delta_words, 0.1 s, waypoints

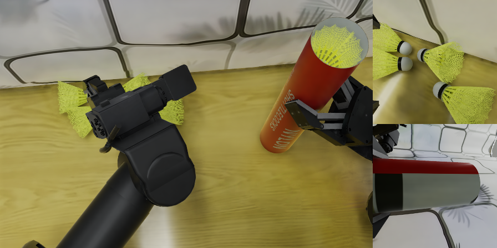R 166 581 250, -82 -43 38, 42 0 91, 66. L -153 764 269, -37 88 29, 42 44 -79, 89. Camera 844, 0 95 31, 100 0 0

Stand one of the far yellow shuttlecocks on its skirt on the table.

R right 0 tipaway 0 open 39 L right 1 tipaway 0 close 39
